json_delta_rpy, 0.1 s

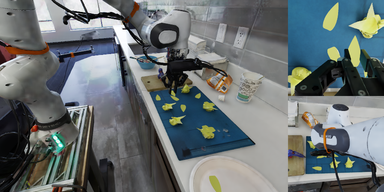R 550 24 76, -2 -2 -100, -100 2 2, 24. Camera 289 -535 451, 17 82 -55, 97 -22 -4

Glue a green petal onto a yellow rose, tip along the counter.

{"arm": {"position": {"x": -3.7, "y": -13.2, "z": 0.2}, "rotation": {"roll": 0.3, "pitch": -0.1, "yaw": 0.3}, "grip": 0.00}}
